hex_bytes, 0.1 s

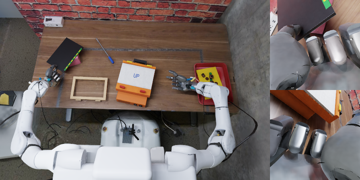R 233 1176 494, -92 0 40, 0 -100 -1, 92, tips -33 -105 249, -33 -214 250, -3 -137 150, 18 -140 143, 34 -152 127. L -534 1214 585, 34 8 94, 1 100 -9, 5, tips -39 159 232, -40 170 232, -19 146 142, 0 150 132, 19 159 122. Camera 1306, 1 95 32, 100 -1 0

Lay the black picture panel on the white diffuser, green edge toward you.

8008008008008008000028008008008008008008008008008008008008008008008027D37FF800800800FFF800800800800800800800800800800800800800800800
